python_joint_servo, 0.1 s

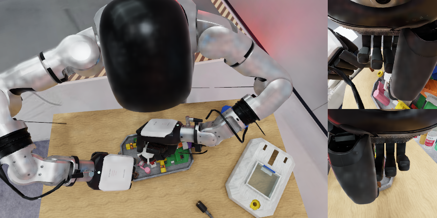R joints -118 -93 92 1 -19 -52 15, 177 -135 262, -39 -22 -89, 14 95 -29, 11, tips 5 99 210, -9 155 198, -14 78 131, -32 80 122, -51 87 115. L joints -79 64 -71 -14 101 -15 36, 158 -39 239, 20 -16 -97, 64 77 0, 56, tips -54 -80 191, -71 -188 184, -50 -79 119, -66 -79 108, -83 -84 96. Camera 295 -6 895, -39 5 -92, 13 99 0
right.servo_j([-2.063, -1.630, 1.611, 0.026, -0.327, -0.904, 0.258])
right.gripper.move(0.011)
right.move_thumb(0.005, 0.099, 0.210)
right.move_index(-0.009, 0.155, 0.198)
right.move_middle(-0.014, 0.078, 0.131)
right.move_ring(-0.032, 0.080, 0.122)
right.move_little(-0.051, 0.087, 0.115)
left.servo_j([-1.381, 1.118, -1.232, -0.248, 1.762, -0.270, 0.621])
left.gripper.move(0.056)
left.move_thumb(-0.054, -0.080, 0.191)
left.move_index(-0.071, -0.188, 0.184)
left.move_middle(-0.050, -0.079, 0.119)
left.move_ring(-0.066, -0.079, 0.108)
left.move_little(-0.083, -0.084, 0.096)

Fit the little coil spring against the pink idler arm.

right.servo_j([-2.054, -1.628, 1.612, -0.037, -0.207, -0.639, 0.306])
right.gripper.move(0.000)
left.servo_j([-1.379, 1.115, -1.237, -0.245, 1.771, -0.267, 0.629])
left.gripper.move(0.051)
